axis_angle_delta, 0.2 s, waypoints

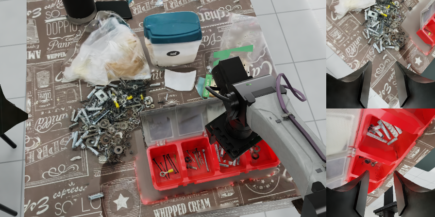R 289 -112 99, 10 -4 -99, -82 -58 -6, 41. L 312 309 237, 58 -57 -58, -56 -80 22, 38. Camera -1 -1 868, 45 3 -89, 1 -100 -2

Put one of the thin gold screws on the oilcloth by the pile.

right position: 1.1 -5.2 -0.8; rotation: 0.30 0.14 -0.95 14.2; gripper: 4.0
left position: 0.0 0.0 0.0; rotation: -0.98 0.05 -0.22 0.3; gripper: 3.8
